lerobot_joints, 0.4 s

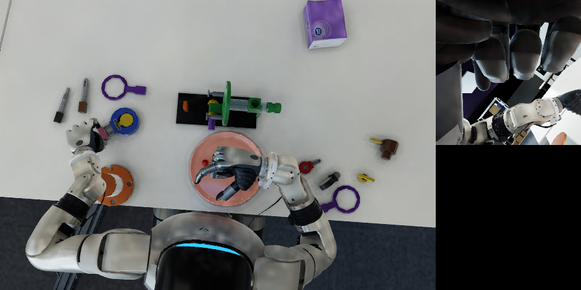R joints -5 -37 23 -27 18 -16 48, 127 6 215, -76 57 -31, -46 -81 -36, 46, tips -16 -68 127, -15 -127 125, -1 -82 78, 13 -84 74, 29 -88 66. L joints 19 66 -17 -19 5 51 3, 224 311 16, 28 -31 -91, 80 60 5, 32, tips 20 68 134, 18 113 133, 20 80 83, 32 82 74, 44 86 63. Camera 132 -11 899, 12 2 -99, 13 -99 0
{"right_j1.pos": -5.4, "right_j2.pos": -36.9, "right_j3.pos": 23.1, "right_j4.pos": -26.7, "right_j5.pos": 18.0, "right_j6.pos": -16.3, "right_j7.pos": 47.6, "right_grip.pos": 53, "right_thumb_x.pos": -15.9, "right_thumb_y.pos": -67.7, "right_thumb_z.pos": 126.5, "right_index_x.pos": -15.4, "right_index_y.pos": -127.0, "right_index_z.pos": 125.0, "right_middle_x.pos": -1.3, "right_middle_y.pos": -82.3, "right_middle_z.pos": 77.8, "right_ring_x.pos": 13.1, "right_ring_y.pos": -84.4, "right_ring_z.pos": 73.5, "right_little_x.pos": 28.5, "right_little_y.pos": -88.4, "right_little_z.pos": 66.3, "left_j1.pos": 18.6, "left_j2.pos": 65.7, "left_j3.pos": -16.9, "left_j4.pos": -18.9, "left_j5.pos": 4.9, "left_j6.pos": 51.0, "left_j7.pos": 3.3, "left_grip.pos": 37, "left_thumb_x.pos": 20.0, "left_thumb_y.pos": 68.2, "left_thumb_z.pos": 133.8, "left_index_x.pos": 18.1, "left_index_y.pos": 113.2, "left_index_z.pos": 133.0, "left_middle_x.pos": 19.5, "left_middle_y.pos": 80.1, "left_middle_z.pos": 82.6, "left_ring_x.pos": 32.1, "left_ring_y.pos": 82.4, "left_ring_z.pos": 74.2, "left_little_x.pos": 44.3, "left_little_y.pos": 85.8, "left_little_z.pos": 63.2}

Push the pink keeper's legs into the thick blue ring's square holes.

{"right_j1.pos": -5.4, "right_j2.pos": -36.9, "right_j3.pos": 23.1, "right_j4.pos": -26.7, "right_j5.pos": 18.0, "right_j6.pos": -16.3, "right_j7.pos": 47.6, "right_grip.pos": 56, "right_thumb_x.pos": -15.9, "right_thumb_y.pos": -67.8, "right_thumb_z.pos": 126.5, "right_index_x.pos": -15.4, "right_index_y.pos": -126.8, "right_index_z.pos": 125.0, "right_middle_x.pos": -1.3, "right_middle_y.pos": -82.3, "right_middle_z.pos": 77.8, "right_ring_x.pos": 13.1, "right_ring_y.pos": -84.4, "right_ring_z.pos": 73.4, "right_little_x.pos": 28.5, "right_little_y.pos": -88.4, "right_little_z.pos": 66.3, "left_j1.pos": 15.7, "left_j2.pos": 64.6, "left_j3.pos": -19.2, "left_j4.pos": -19.5, "left_j5.pos": 5.4, "left_j6.pos": 53.6, "left_j7.pos": 3.0, "left_grip.pos": 0, "left_thumb_x.pos": 19.9, "left_thumb_y.pos": 67.9, "left_thumb_z.pos": 133.9, "left_index_x.pos": 18.2, "left_index_y.pos": 113.0, "left_index_z.pos": 132.9, "left_middle_x.pos": 19.5, "left_middle_y.pos": 80.1, "left_middle_z.pos": 82.5, "left_ring_x.pos": 32.1, "left_ring_y.pos": 82.4, "left_ring_z.pos": 74.2, "left_little_x.pos": 44.3, "left_little_y.pos": 85.8, "left_little_z.pos": 63.2}
